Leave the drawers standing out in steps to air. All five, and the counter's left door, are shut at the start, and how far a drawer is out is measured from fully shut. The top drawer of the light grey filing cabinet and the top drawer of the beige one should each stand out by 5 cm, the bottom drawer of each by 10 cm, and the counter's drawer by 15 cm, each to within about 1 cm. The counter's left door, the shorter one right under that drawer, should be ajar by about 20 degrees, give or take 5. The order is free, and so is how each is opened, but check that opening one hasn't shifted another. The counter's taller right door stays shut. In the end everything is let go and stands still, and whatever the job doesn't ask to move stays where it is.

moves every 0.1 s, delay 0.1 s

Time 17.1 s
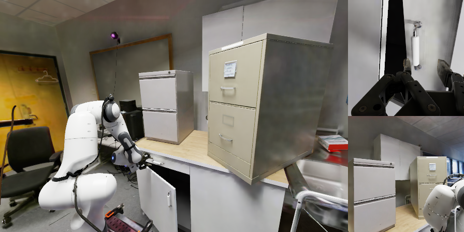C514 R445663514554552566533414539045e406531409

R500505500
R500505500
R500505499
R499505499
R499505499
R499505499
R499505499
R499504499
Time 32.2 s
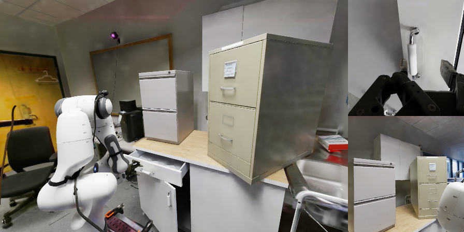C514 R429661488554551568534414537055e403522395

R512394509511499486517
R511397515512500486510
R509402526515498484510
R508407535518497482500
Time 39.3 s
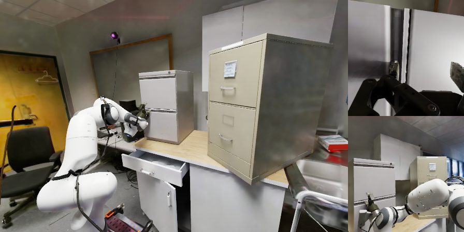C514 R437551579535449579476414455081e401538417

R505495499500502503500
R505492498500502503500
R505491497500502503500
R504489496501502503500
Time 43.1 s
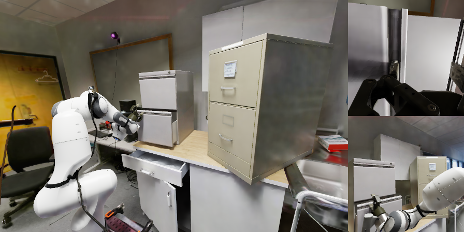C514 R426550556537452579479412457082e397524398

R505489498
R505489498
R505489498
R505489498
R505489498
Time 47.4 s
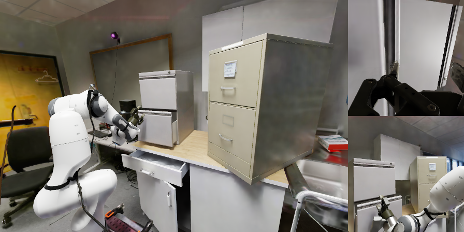C514 R432549542540448575477415453081e402520390

R541422463498498499500
R537424470498498498500
R534424477498498498500
R529422493498498497500
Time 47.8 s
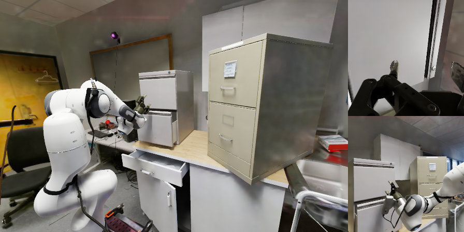C514 R451523533540447574478415452081e413515375

R525420508498498497500
R519420524498498497500
R515421537498498496500
R512428546497498496500
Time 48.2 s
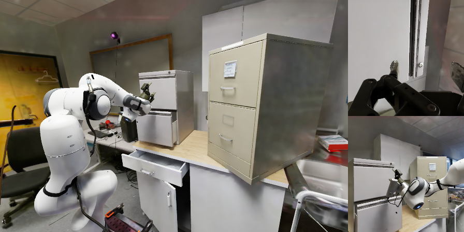C514 R461500535540447574479415451081e415515373

R512435553498498496500
R511450554498499497500
R510463553
R506476545
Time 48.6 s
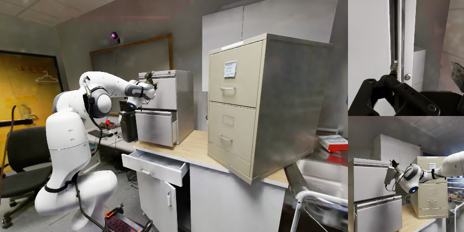C514 R466484544539447575477415452081e412517383

R503483537
R500488527
R498489518e502511522
R497491511e503506512
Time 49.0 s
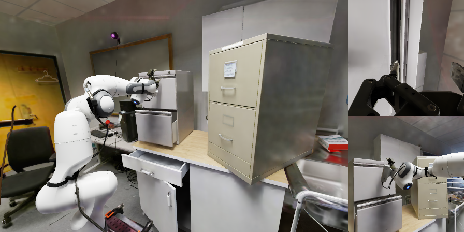C514 R469480554538447575476415452081e410522395

R496492506
R495493503
R494494502
R493495502
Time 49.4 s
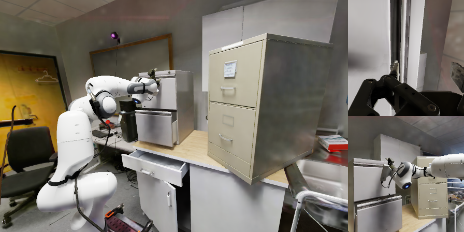C514 R469479555538447575476415452081e411523398

R493496502
R493497502
R493497502
R495497501
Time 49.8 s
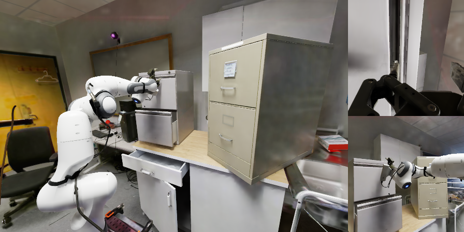C514 R469479556538447576477415452081e411523398

R496497501
R497498501
R496498501
R496498501
R496498501
R496498501
R496498501
R497498501
R498498500
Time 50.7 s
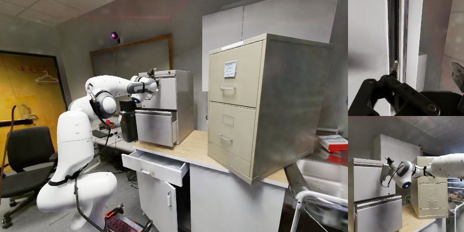C514 R468479556538447576477415452081e411523398

hold
hold
hold
hold
R501500502
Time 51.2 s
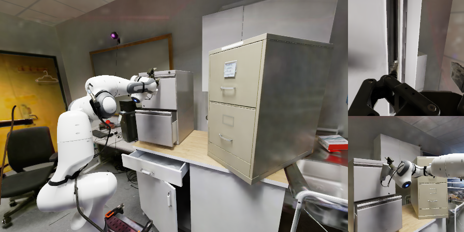C514 R468478556538447576477415453081e411523398

R502500505
R503500507
R503500508
R503500508
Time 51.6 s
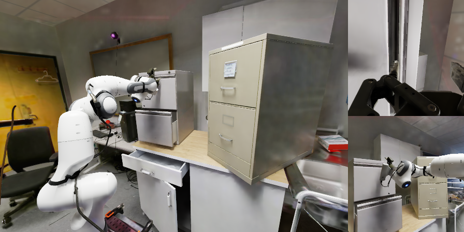C514 R468478557538448576476415453081e411524399

R503499507
R502499506
R502499506
R502499506
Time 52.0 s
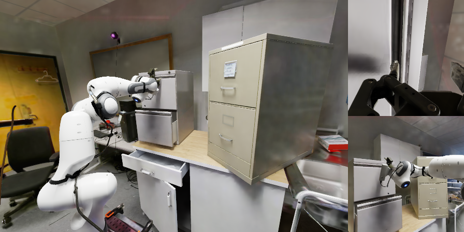C514 R469478558538448576476415454081e411525401

R502499506
R502498506
R502498506
R502497507
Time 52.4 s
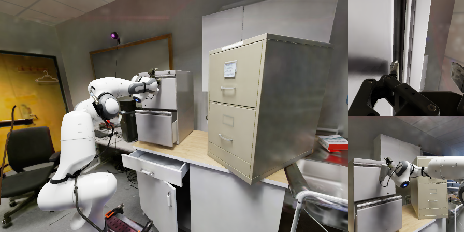C514 R470478560538448576475415454081e411527403

R503497507
R503498507
R502498507e497509512
R501500505e496507510
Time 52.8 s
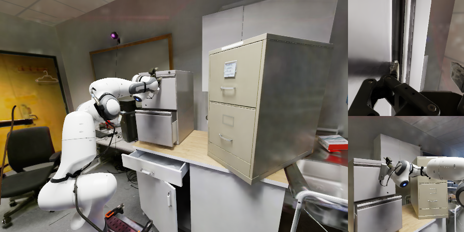C514 R471477561538448576475415454081e412528405

R500501504
R498498504
R498495503
R497492502
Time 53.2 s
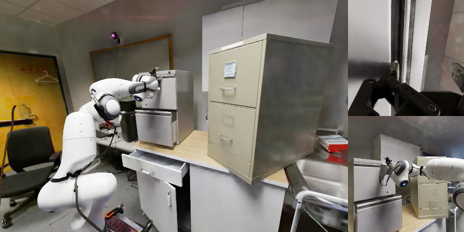C514 R471477562538448576475415454081e412529407

R498489501
R498488500
R498485499
R497485497
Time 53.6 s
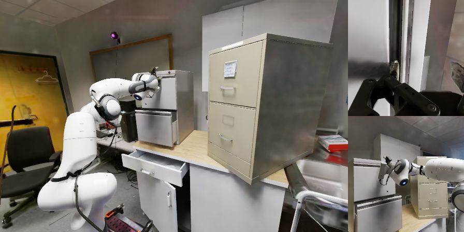C514 R471476562539449577477414455081e412530408

R497485496503499499500
R495485493503499499500
R494485490503499499500
R491485485503499499500
R489485481503499499500
R486485475503499499500e486480472
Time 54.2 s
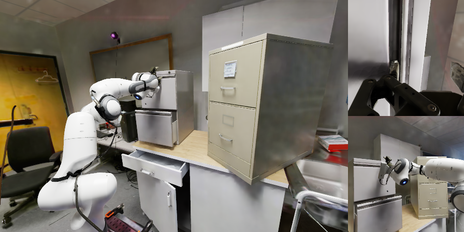C514 R471476562539450577477413455082e412530408

R483485469503499499500e486476463
R482485467504499499500
R482485467504498499500
R483485469504499499500
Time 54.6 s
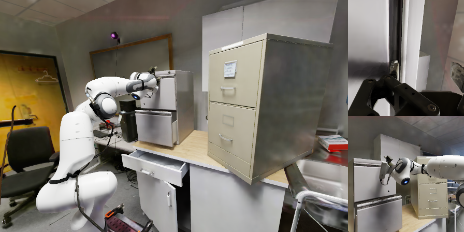C514 R469476559539451578477413456082e409527404

R484485471504499498500
R486486475504499498500
R487487478505499498500
R489488481505499498500
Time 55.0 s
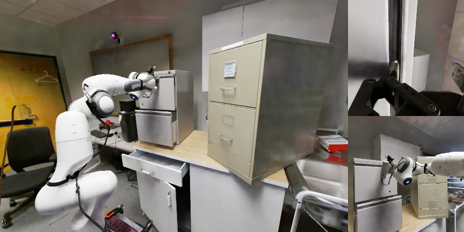C514 R467476555540451578478413456082e409523398

R490489483504499497500
R491489485504499497500
R491489485503498497500
R492489486503498498500
